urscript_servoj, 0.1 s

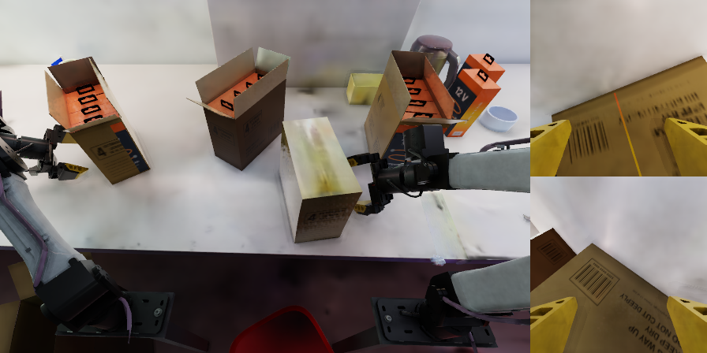R joints 2 83 33 -9 -38 77, 292 -199 64, 39 62 -68, -76 -21 -62, 89. L joints 47 151 132 -85 47 -49, 400 562 51, 42 -62 -66, 91 31 29, 93. Camera -85 3 563, 63 3 -78, 3 -100 -1
servoj([0.0332, 1.4526, 0.5698, -0.1496, -0.6561, 1.3364]) # right
rq_move(15) # right
servoj([0.8165, 2.6400, 2.3056, -1.4825, 0.8188, -0.8479]) # left
rq_move(5) # left

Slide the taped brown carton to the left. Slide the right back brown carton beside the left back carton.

servoj([0.0229, 1.5265, 0.6081, -0.1379, -0.7914, 1.4377]) # right
rq_move(14) # right
servoj([0.8098, 2.6491, 2.3278, -1.4890, 0.8865, -0.8491]) # left
rq_move(4) # left
